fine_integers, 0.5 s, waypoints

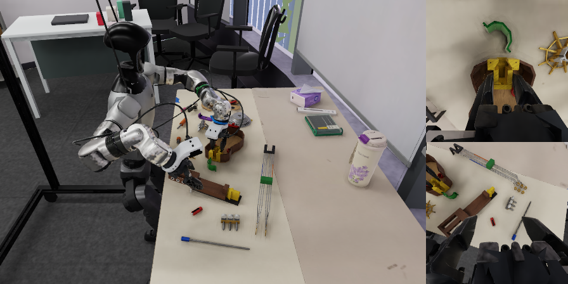R 219 -312 170, 61 22 -76, 34 -94 0, 81. L 288 -13 38, -9 -23 -97, -91 42 -2, 30. Camera 257 -963 768, 1 81 -59, 100 -2 0
21908,-31198,16973,-28000,-4858,-10278,8100,28824,-1336,3828,15749,-24680,2200,2997

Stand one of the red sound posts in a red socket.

21903,-31208,16979,-28005,-4858,-10279,8100,27326,-1272,3823,15550,-24630,2202,1542
